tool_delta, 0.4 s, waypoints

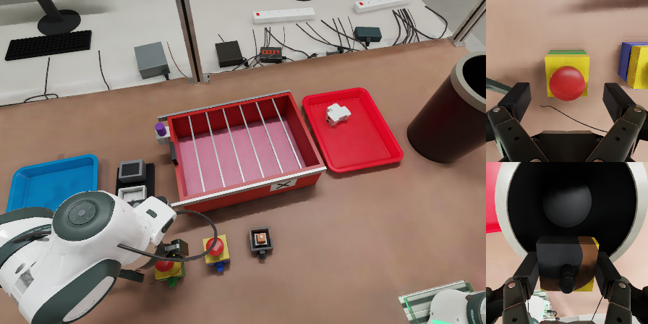R 679 450 487, 3 100 -2, 100 -3 8, 63. L -202 680 100, 0 100 0, 98 0 19, 83. Camera 790, -1 88 48, 100 1 0

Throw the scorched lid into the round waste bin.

R503494502504502495460
